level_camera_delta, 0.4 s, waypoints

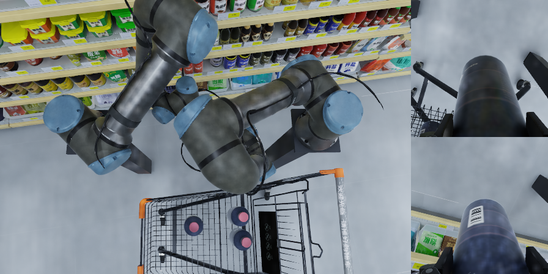R 13 1286 281, -15 95 29, -90 -1 -44, 79. L -15 1282 338, 15 95 -28, 90 -1 44, 80. Camera 474, 1 97 23, 100 -1 0

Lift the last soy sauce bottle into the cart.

R496444470501497500499 L492444460499497501499
